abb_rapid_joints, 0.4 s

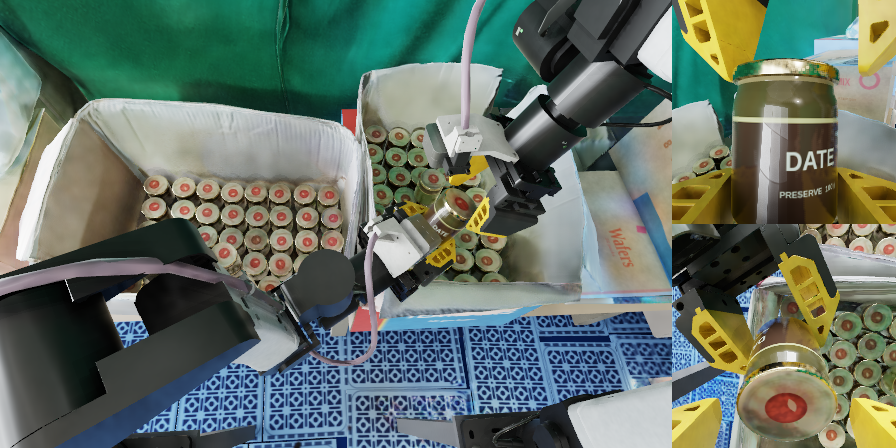R joints 8 96 90 -88 -23 -85, 269 -174 520, -13 38 -92, 99 6 -12, 63. L joints -58 121 40 83 0 3, 260 -146 460, 52 -85 5, -85 -52 -7, 47. Camera 53 5 888, 46 -5 -89, -5 -100 3
T_ROB_R: MoveAbsJ [7.5,95.9,89.6,-88.5,-22.8,-85.2], vmax, fine, tool0;
T_ROB_R: g_MoveTo 63.3;
T_ROB_L: MoveAbsJ [-58.4,120.6,40.4,82.7,0.0,3.3], vmax, fine, tool0;
T_ROB_L: g_MoveTo 47.0;

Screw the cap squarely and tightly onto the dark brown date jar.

T_ROB_R: MoveAbsJ [7.0,96.9,89.5,-88.3,-23.8,-86.5], vmax, fine, tool0;
T_ROB_R: g_MoveTo 63.6;
T_ROB_L: g_MoveTo 2.3;
